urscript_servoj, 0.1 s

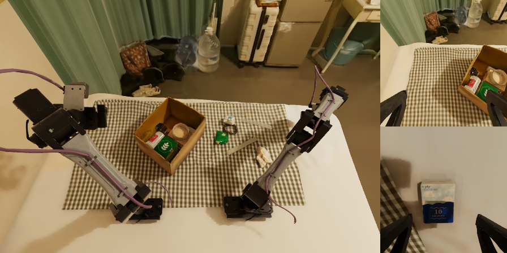R joints -45 146 138 -77 0 -27, 364 -592 83, 7 -7 -100, -30 -95 4, 74. L joints 50 66 106 -87 36 37, 208 319 441, 81 3 -59, 0 -100 -6, 90. Camera -195 -4 935, 56 1 -83, -1 -100 -2
servoj([-0.7851, 2.5542, 2.4150, -1.3354, -0.0017, -0.4779]) # right
rq_move(45) # right
servoj([0.8661, 1.1483, 1.8585, -1.5245, 0.6358, 0.6395]) # left
rq_move(0) # left

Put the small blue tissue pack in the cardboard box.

servoj([-0.7773, 2.6467, 2.4732, -1.3917, 0.0074, -0.4553]) # right
rq_move(46) # right
